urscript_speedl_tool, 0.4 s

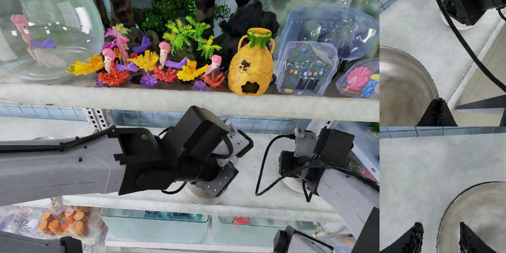R 310 473 362, 9 67 73, 99 0 -12, 34. L 100 376 258, 66 65 39, 52 -2 -85, 4. Camera 555, 1 68 73, 100 -2 0

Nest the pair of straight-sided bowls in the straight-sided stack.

speedl(in_tool([-0.002, 0.000, 0.001, 0.00, -0.01, 0.00]), a=5) # right
rq_move(163) # right
speedl(in_tool([-0.021, -0.001, 0.019, -0.01, -0.06, 0.00]), a=5) # left
rq_move(255) # left
